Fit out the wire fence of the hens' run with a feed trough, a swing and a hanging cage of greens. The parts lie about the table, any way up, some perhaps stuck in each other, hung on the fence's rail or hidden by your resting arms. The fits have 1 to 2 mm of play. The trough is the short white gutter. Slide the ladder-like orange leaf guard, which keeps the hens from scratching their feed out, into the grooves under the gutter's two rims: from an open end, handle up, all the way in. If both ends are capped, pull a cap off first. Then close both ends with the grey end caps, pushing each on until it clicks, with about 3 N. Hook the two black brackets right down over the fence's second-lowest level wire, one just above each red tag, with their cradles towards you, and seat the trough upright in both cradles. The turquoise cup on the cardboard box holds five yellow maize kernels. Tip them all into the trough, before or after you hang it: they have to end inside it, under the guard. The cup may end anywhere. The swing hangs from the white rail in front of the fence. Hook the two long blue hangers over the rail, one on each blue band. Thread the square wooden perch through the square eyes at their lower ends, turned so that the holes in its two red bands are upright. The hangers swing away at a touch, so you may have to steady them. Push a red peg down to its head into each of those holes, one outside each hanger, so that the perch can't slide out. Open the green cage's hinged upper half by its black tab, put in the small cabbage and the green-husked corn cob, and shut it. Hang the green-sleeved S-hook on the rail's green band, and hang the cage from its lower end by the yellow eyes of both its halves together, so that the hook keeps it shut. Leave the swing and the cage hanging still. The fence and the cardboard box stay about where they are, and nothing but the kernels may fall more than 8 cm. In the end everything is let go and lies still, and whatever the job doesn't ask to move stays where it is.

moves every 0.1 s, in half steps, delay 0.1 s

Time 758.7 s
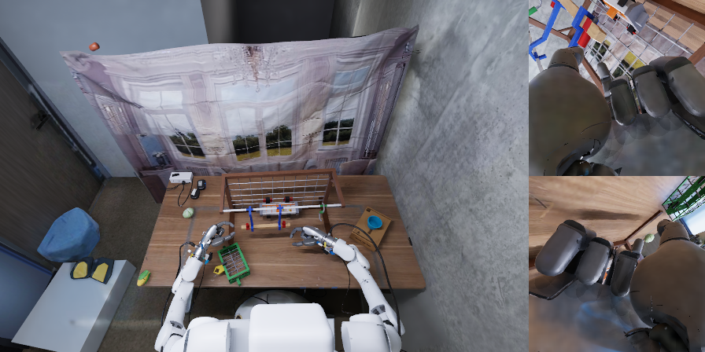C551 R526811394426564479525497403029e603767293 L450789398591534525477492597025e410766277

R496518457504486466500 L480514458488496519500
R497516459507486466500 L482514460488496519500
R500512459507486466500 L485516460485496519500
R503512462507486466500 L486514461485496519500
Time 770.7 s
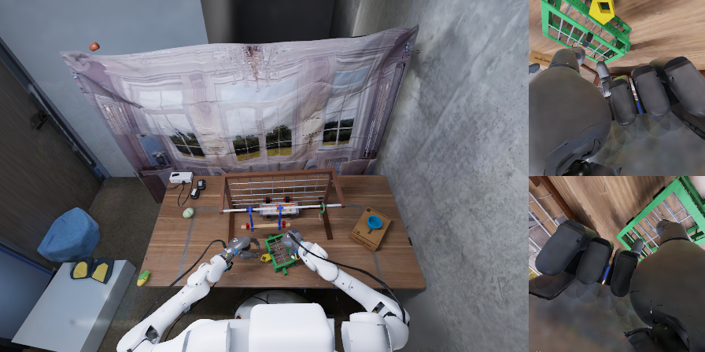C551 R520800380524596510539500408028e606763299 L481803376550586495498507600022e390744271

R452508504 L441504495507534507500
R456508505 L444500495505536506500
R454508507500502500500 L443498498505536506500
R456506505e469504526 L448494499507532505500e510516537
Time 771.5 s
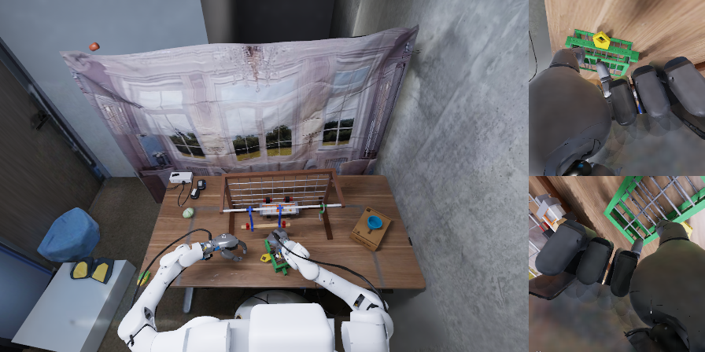C551 R505802382524596510538500408028e592768307 L463803371539590481541502591022e389741283

R486502502500502500500 L487494498503512500505
R484502501 L486494502503510500500
R484502501e495496513 L487496501503510500500
R486502502e498494515 L487494501503512500500
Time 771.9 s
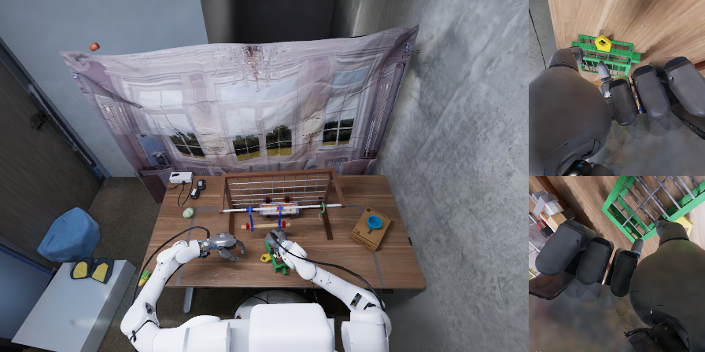C551 R502803382525596510537500407028e590768308 L460802371537590479547501588026e390742286

R486502502 L486496499501510501500
R487502501 L489494502501508501500
R492500500 L497496503
L501496504
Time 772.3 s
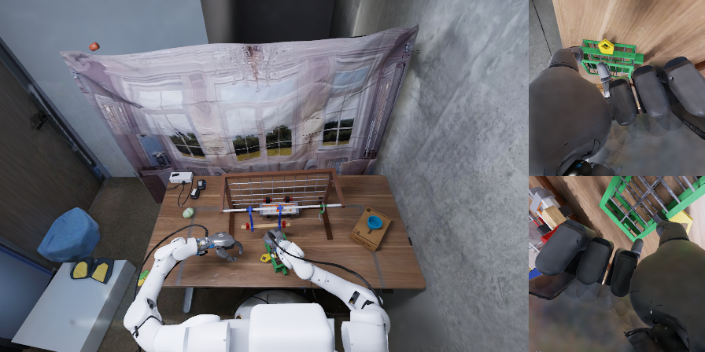C551 R500803382525596510537500407028e589768310 L458802370535591477553501585026e391743290

hold
hold
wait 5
R493530501
R484558501501502501500
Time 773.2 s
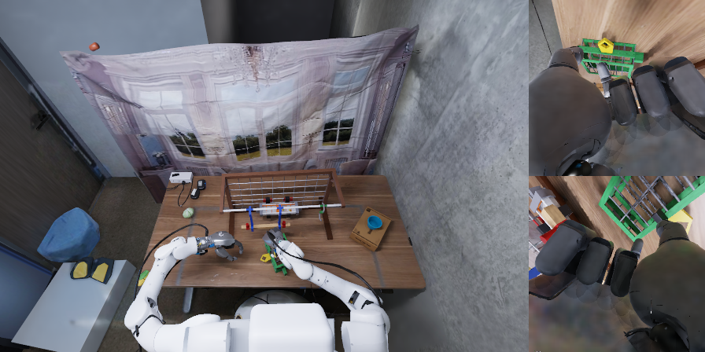C551 R499804383524596510537500407028e588768310 L458802371535591477553501585026e391743290

R488556492
R496546490
R501536499
R507532499
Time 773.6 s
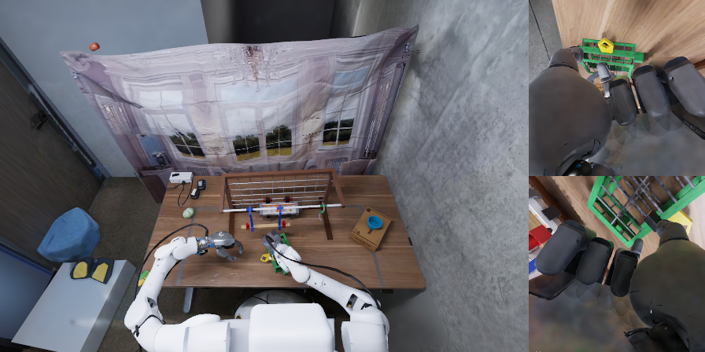C551 R498812383524597511537501407028e587770307 L458802371535591477553501585026e391743290

R509528498
R506520497
R503516497
R502510496499500499473
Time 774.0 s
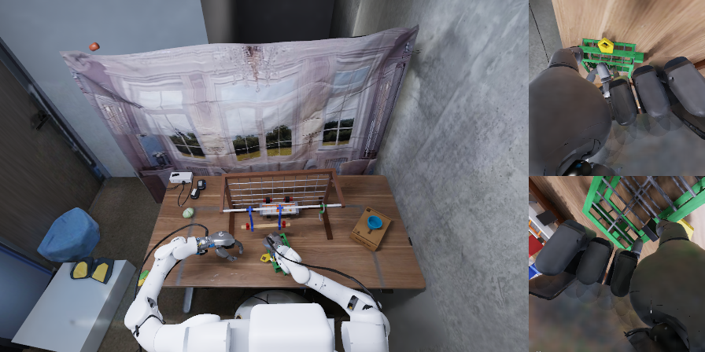C551 R499816384524596511536501407028e588770306 L458802371535591477553501585026e391743290

R500506494499500499473
R499502496499500501494
R500502497499500501494
R500502497500500500494
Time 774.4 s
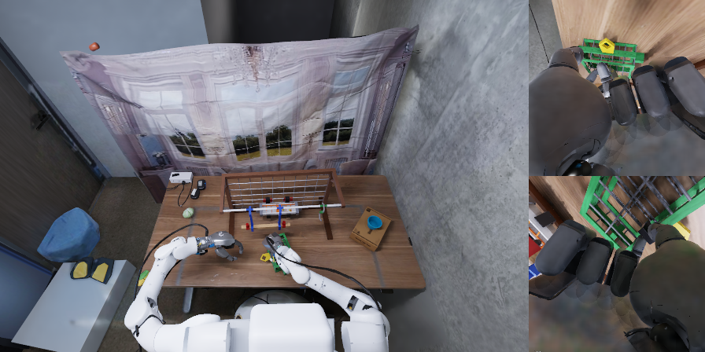C551 R499817383524596510536501407008e588770306 L458802371535591477553501585026e391743290

R500472497
R500442497e507486526
R497448506e508486523
R497472511
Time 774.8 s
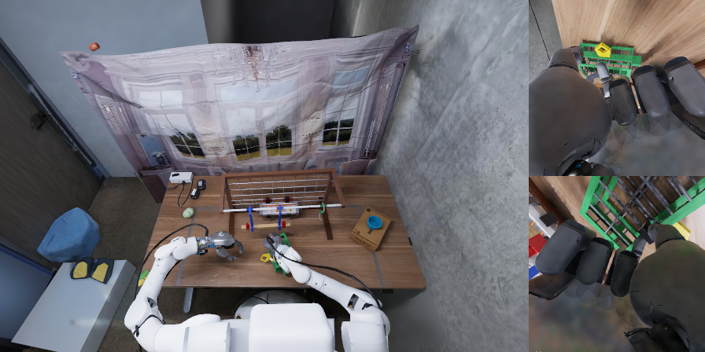C551 R499812382525596509536499407008e588769308 L458802371535591477553501585026e391743290

R499496501
hold
R500496503
R500496503
R500496503
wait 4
R496492472497492503494 L511506500500504503500
R491484443496486504494 L521510499498506507500
R489482429496484504494 L528510501498508510500
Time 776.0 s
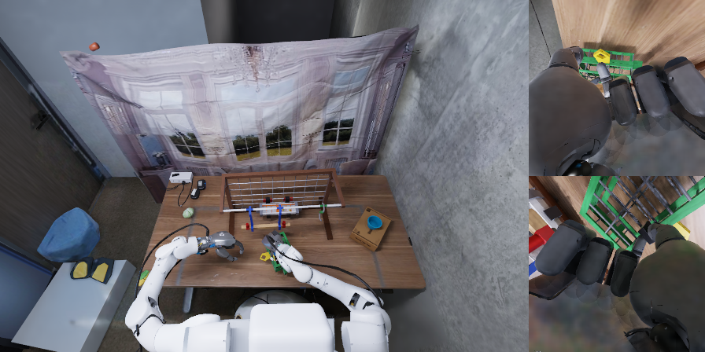C551 R498809380523597510539500408008e590768308 L459803370533591476555502584026e392743291

R492492453497490503494 L518504502501506507500
R491492451496488504494 L520504504501506507500
R487488436494482505494 L522510504498508510500
R483484429495478507494 L530510503498510510500
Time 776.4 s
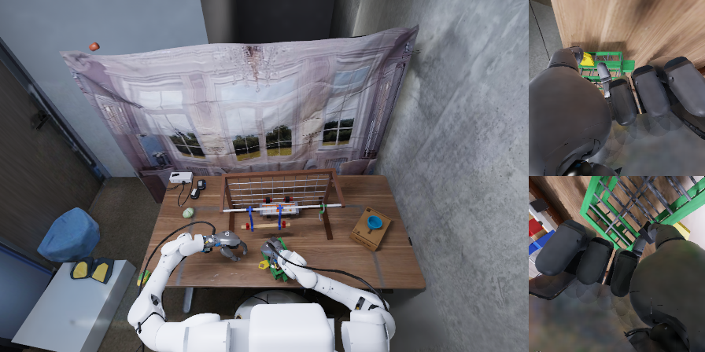C551 R496806369520598509548498412008e594768306 L463805370526593474558506581026e393744293

R489490456498486504494e526488498 L521504502500506506500
R490492463498486504494e525484504 L521504502500506506500
R487488460497482506494 L520508501500506508500
R486488458497482506494 L523506501501506507500
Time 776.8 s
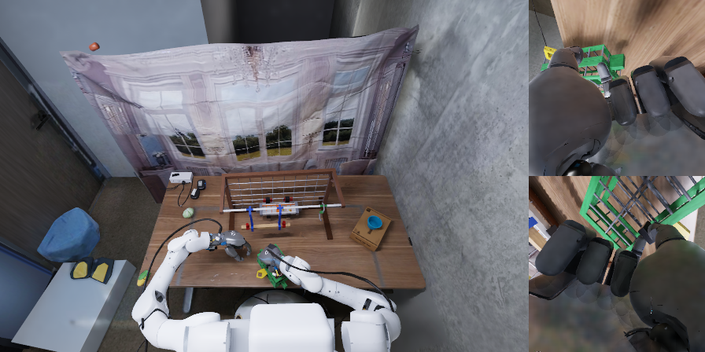C551 R494804359515599508558498419008e600765305 L467806371520594472562511578026e395745297

R490490468498486504494 L518504502500506506500
R494494481500490503494 L513504502
R494496484498490504494 L513504505500504506500
R494496484498490504494 L511506503501504507500
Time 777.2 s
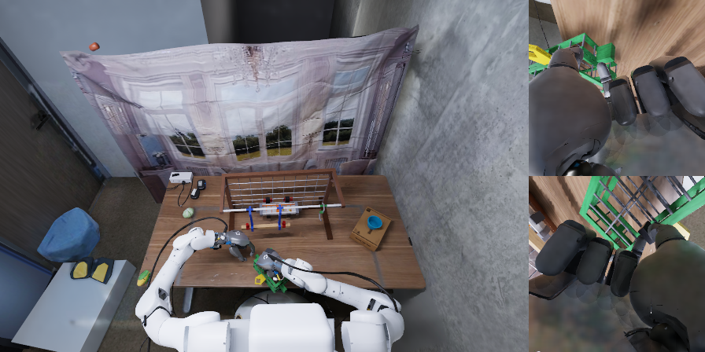C551 R492802353511599508566499425008e603763304 L470808371515594471564513576026e396746299

R493494487498490504494 L515504502501504504500
R493494487498490504494e512486510 L514504501498504504500
R495496491500490503494 L511506500498504504500
R493496490500490503494 L513504502501504504500
